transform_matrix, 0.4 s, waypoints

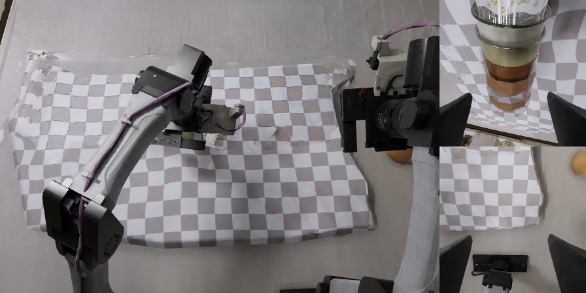R 271 -290 256, 47 1 -88, 2 -100 0, 87. L 405 75 105, 25 -7 -96, -95 17 -26, 87. Camera 7 -23 855, 40 0 -92, -5 -100 -2
right matrix: 0.881 0.018 0.474 0.271 0.017 -1.000 0.007 -0.290 0.474 0.001 -0.881 0.256; gripper: 0.087
left matrix: -0.187 -0.949 0.254 0.405 -0.982 0.175 -0.072 0.075 0.024 -0.263 -0.964 0.105; gripper: 0.087

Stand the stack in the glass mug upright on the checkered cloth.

left matrix: -0.220 -0.944 0.244 0.424 -0.975 0.211 -0.063 0.062 0.008 -0.252 -0.968 0.028
